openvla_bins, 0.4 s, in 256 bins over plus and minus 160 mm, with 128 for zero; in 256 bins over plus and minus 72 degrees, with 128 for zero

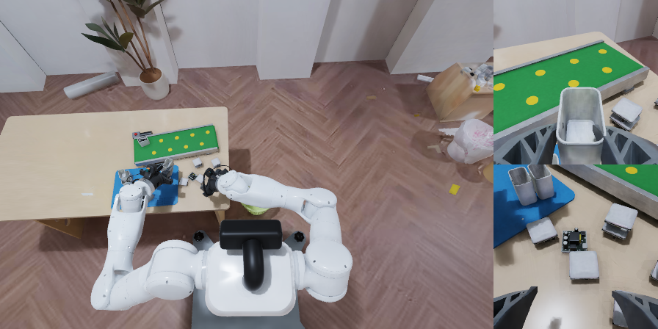R -173 75 1241, -55 -2 84, 59 -71 37, 63. L -354 10 1228, 30 -50 81, 94 30 -17, 30. Camera 1227, -1 -46 -89

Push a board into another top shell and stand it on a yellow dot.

118 126 149 125 130 122 179 128 128 128 128 128 128 70
